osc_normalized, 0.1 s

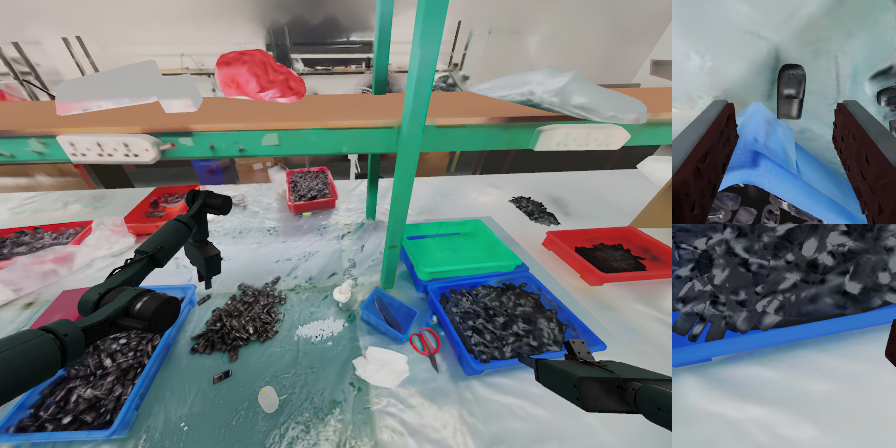R 417 -424 137, 65 -1 -76, -2 -100 0, 86. L 663 427 68, -20 17 -96, -63 -78 0, 36. Base. Camera 207 0 645, 79 2 -61, 2 -100 -1

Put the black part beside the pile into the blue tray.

[0.000, 0.000, 0.000, 0.000, 0.000, 0.000, -1.00, 0.000, 0.000, -0.012, 0.000, -0.004, 0.000, 0.19, 0.000, 0.000, 0.000]
